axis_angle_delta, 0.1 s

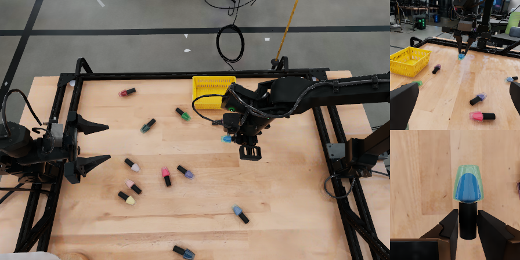R 80 -121 85, 0 26 -97, 100 -2 0, 15. L 36 233 179, 19 -97 -12, -97 -20 10, 80. Camera -197 13 742, 42 -1 -91, -2 -100 0

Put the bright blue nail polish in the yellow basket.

right position: 6.1 1.9 0.5; rotation: 0.01 0.00 -1.00 9.1; gripper: 0.0
left position: 0.0 0.0 0.0; rotation: 0.43 0.04 0.90 0.1
